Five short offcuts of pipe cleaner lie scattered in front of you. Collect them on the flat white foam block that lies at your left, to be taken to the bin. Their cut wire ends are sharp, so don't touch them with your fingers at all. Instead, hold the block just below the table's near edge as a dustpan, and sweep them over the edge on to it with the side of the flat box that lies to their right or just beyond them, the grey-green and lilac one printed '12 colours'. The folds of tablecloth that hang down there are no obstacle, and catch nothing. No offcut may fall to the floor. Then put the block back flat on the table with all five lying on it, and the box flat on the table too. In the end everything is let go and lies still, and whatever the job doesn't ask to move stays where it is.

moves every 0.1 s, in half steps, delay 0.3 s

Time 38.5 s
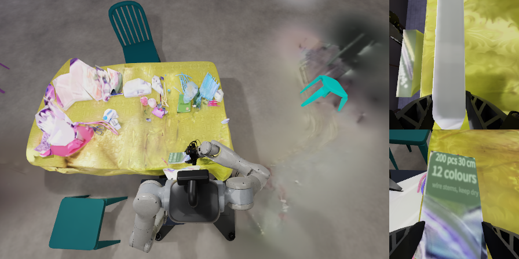C568 R479808322435576496493500600064e587765285 L455835290529500596500600500026e432761207

R480502517
R482502517
R482502517 L487500500
R479502519 L477500499
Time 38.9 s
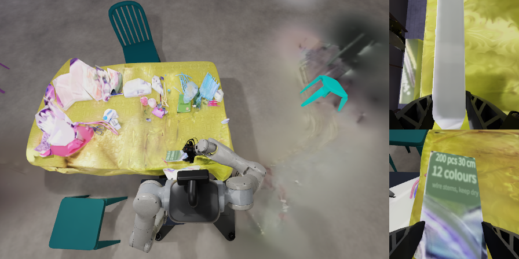C568 R475808325435576496493500600064e583766288 L455835290529500596500600500026e432761207

R481502515 L473500500
R481502515 L473502498
R480502517 L469502498
R482500517 L471500499
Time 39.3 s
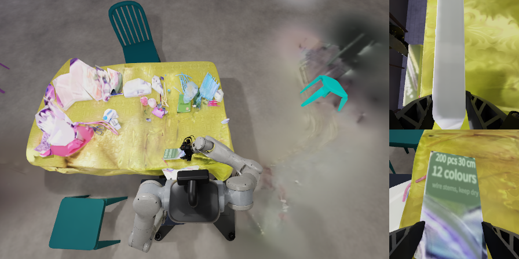C568 R471808329435576496493500600064e579767292 L453835290530500596500600500026e430761207

R482502517 L471500499
R479502519 L471500499
R480502517 L471502499
R482502515 L475500500
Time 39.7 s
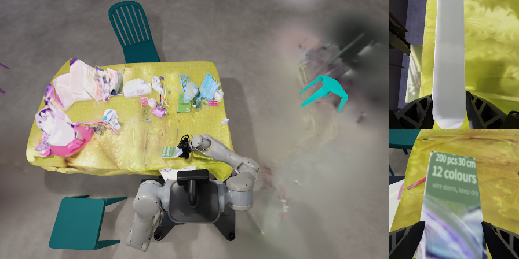C568 R467808332435576496494500600064e574767295 L447835290530500596500600500026e428761208

R483502513 L475500498
R483500513 L475500498
R488500511 L479502500
R489502509 L481500500
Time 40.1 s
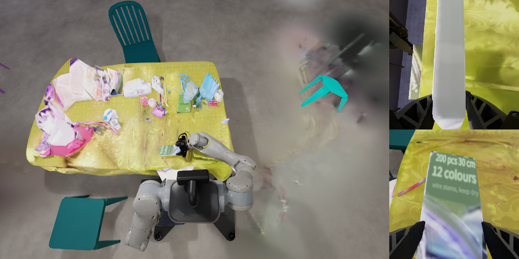C568 R463808336436576496494500600064e570767298 L442835289530500596500600500026e426761209

R489504509 L481500500
R489504509 L483500501
R491504510 L485500500
R494504504 L487500500
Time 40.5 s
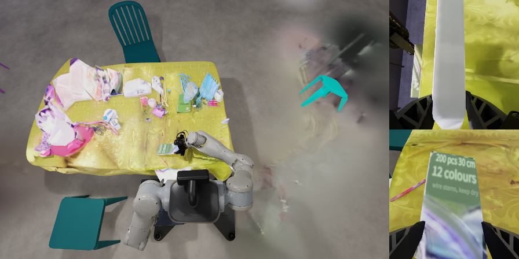C568 R461808337436576496494500600064e568767299 L439835289530500596500600500026e425760209

R497506503 L487500500
R497508503 L487500500
R495510503 L487500500
R495508503 L489500501
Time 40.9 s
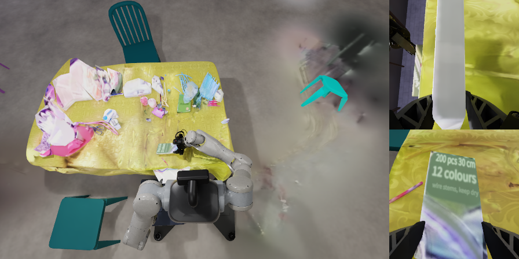C568 R459809339436576496494500600064e566767300 L436835289530500596500600500026e424760210

R497508501 L489500501
R500508500 L489500501
R500508500 L489500501
R500508500 L490500499
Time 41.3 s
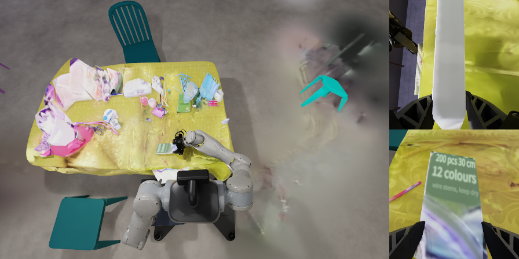C568 R458810339436576496493500600064e565767300 L435835289530500596500600500026e423760210

R500508500 L492500499
R500508500 L491500501
R501508498e492508491 L491498501
R501508498e492508491 L489498501
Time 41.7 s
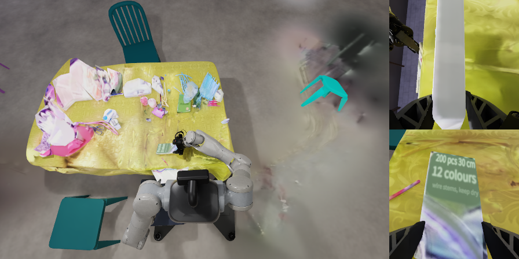C568 R458811339436576496493500600064e565767300 L434835289530500596500600500026e423761210

R499506497 L490500499
R500506500 L490500499
R500506500 L491500501
R499508502 L491500501
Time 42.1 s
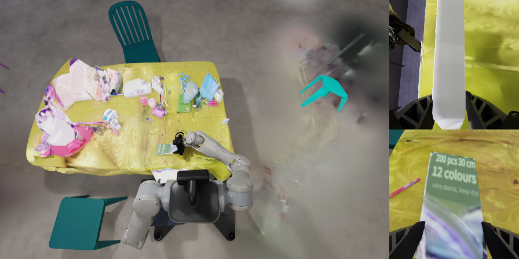C568 R458813339436577496493500600064e564768299 L433835289530500596500600500026e422760211

R499506502 L492500499
R500504500 L494500500
R500504500 L496500501
R500504500 L496498501
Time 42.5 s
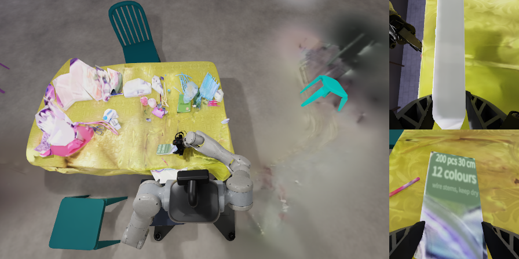C568 R458813339436576496493500600064e564769299 L432835289530500595500600500026e422761211

L496498501
hold
hold
hold
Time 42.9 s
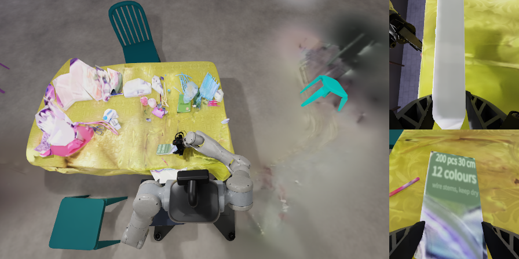C568 R458813339436576496493500600064e564769298 L431835289529500596500600500026e422761211

R502502488
R504502476
R505502472
R503502472
R503500470
R504500468
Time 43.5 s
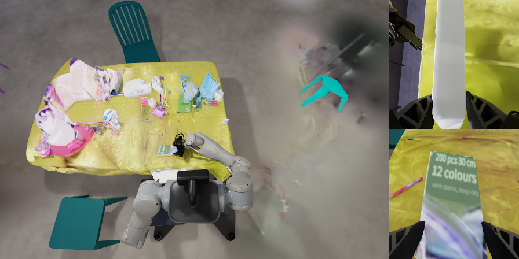C568 R458814336436576496494499600064e565769297 L431835289529500596500600500026e422760211

R503502470
R502502469
R503500470
R503500470
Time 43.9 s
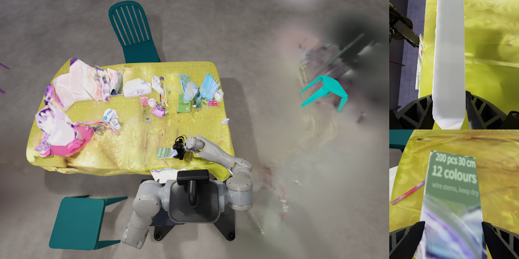C568 R458814330436576497494499600064e567771294 L431835289529500596500600500026e422760211

R503500470
R503500470
R503500472
R503500472
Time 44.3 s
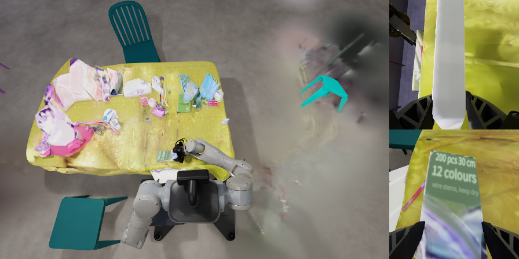C568 R459814325436576496494499600064e568772291 L431835289529500596500600500026e422760211

R503500472
R502500482e497508482
R501500484e497508484
R500500479
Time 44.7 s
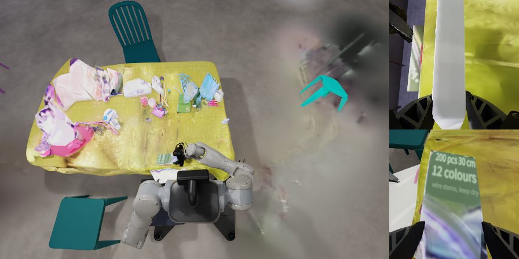C568 R459814320436576496494499600064e570773288 L431835289529500596500600500026e422760211

R501502477
R502500480
R504500482
R502500488
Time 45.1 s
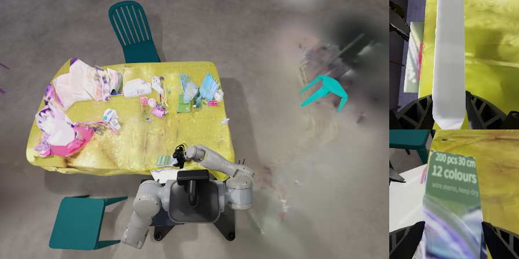C568 R459814317436576496494499600064e570774285 L431835289529500596500600500026e422760211

R501498492
R502496494
R502496494
R500478506e493502502
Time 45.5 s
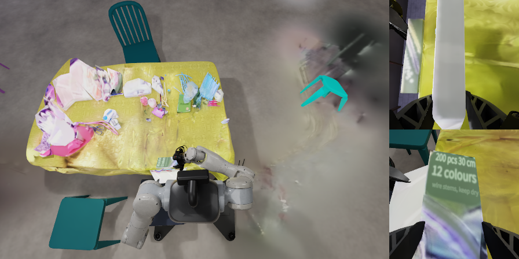C568 R459814314436576496494500600064e570774284 L431835289529500596500600500026e422760211

R500460515e489498513
R496464513
R498484508
R500494500
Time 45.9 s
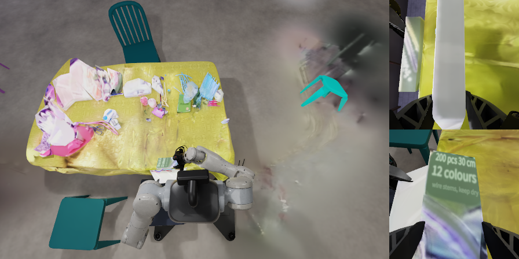C568 R460812314436577496493500600064e570774284 L431835289529500596500600500026e422760211

R500496500
R500496500
R500496500
hold
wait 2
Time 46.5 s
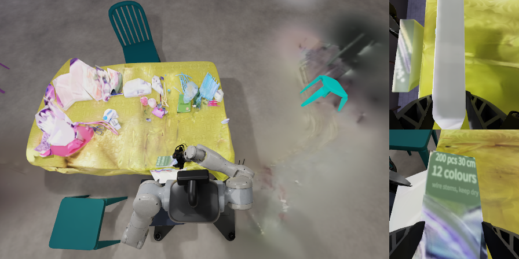C568 R460809315436577496494500600064e569774285 L431835289529500596500600500026e422760211

hold
R508500509
R515500519
R519502525
R520502523
R520502523
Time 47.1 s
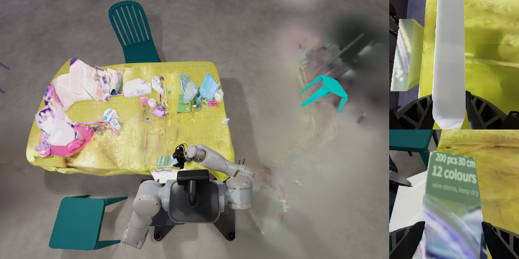C568 R460808316435576496493500600064e570774285 L431835289529500596500600500026e422760211

R518502523
R518502523
R520502523
R520502523
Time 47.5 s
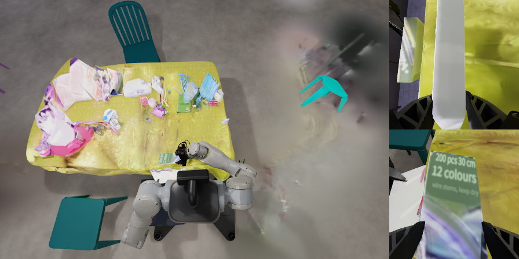C568 R464808321436576496493500600064e573772287 L431835289529500596500600500026e422760211

R520502523e501500498
R518502523e499502497
R516502522
R516502522 L501502492
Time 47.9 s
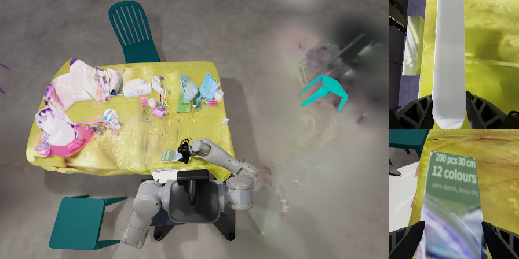C568 R469808326436577496493499600064e575771288 L431835289529500596500600500026e422760211

R519502525 L501502484497500501490
R520502523 L503504478
R520502523 L504502474497502501490
R520502523 L503500472
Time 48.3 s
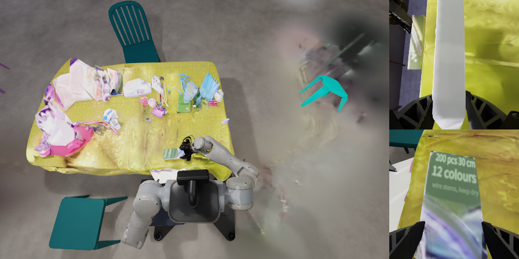C568 R471808329435576496493500600064e575770288 L431835288529500596500600500026e422760211

R520502523 L502504469
R520502523 L503504470497502501490
R520502523 L503504470496504501490
R520502523 L503504470
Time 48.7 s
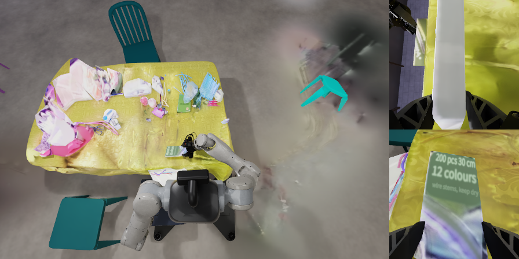C568 R475808334436576496493500600064e577769289 L431835283530501595500600499026e422759209

R520502523498502499490e500500500 L501502471
R520502523e498500499 L502500469
R516502522 L502500469497502501490
R513502517 L498494472
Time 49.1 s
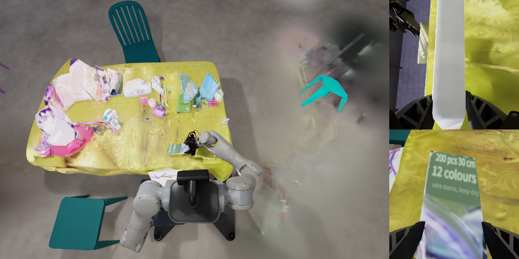C568 R479809338436576496493500600064e578768290 L431835278531502595499600498026e422758208

R513502517 L493488477497498501490
R511502512 L491486482
R508502509 L490484491
R506502506 L485478495500498500490
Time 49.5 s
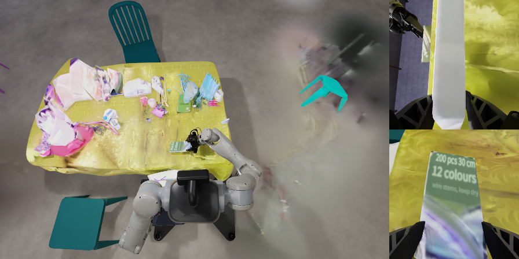C568 R482809342436576496494500600064e579768291 L431834272532503595499600497026e421756206

R506502508 L485476495500496500490
R508500509 L485478493502496501490e505484485
R508500509 L485478495e504484487
R508502509 L485476495501496498490
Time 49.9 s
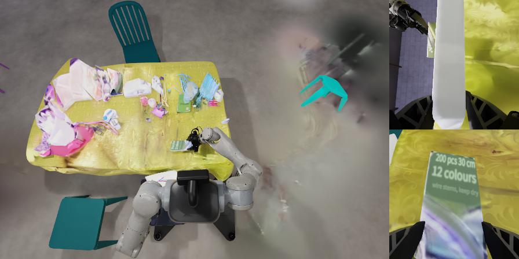C568 R483809344436576496494500600064e579767291 L428830270530504595499600497026e420751203

R504502506 L491484495
R504502506 L490486497
R506502506501502498490 L486480498502498501490
R508502507 L485478495
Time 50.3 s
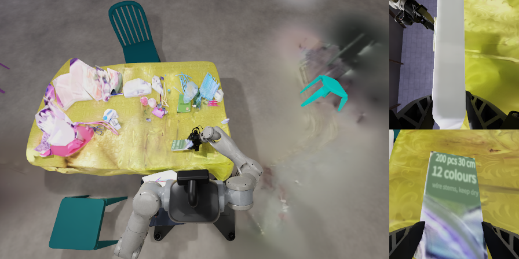C568 R485809345436576496494500600064e579767292 L425825268527503596500600497026e420747200

R506500508 L487476496502496501490
R506500508 L484476497
R508502509 L485478495500496500490
R508502509 L485478495
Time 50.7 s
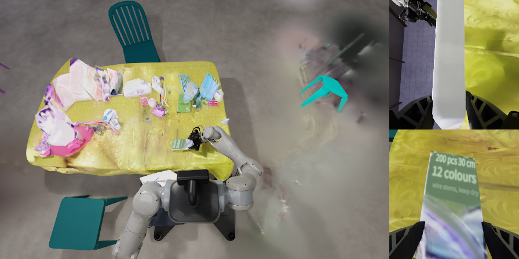C568 R486809346436577496494500600064e580766292 L422821268526502597499600498026e419744199

R506502506 L489482496501498498490
R506500506 L487484502503496499490e511490491
R508502509 L484482505502492501490e514488488
R509502511 L482480505500492500490
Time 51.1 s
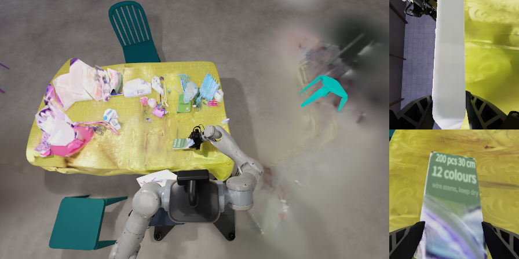C568 R487809348436577496494500600064e580766292 L419816267524501597500600499026e419740197

R506502506 L489486503
R511500512 L490494511500494500490
R517500520 L485496520500490500490
R520502523 L488496519500490500490
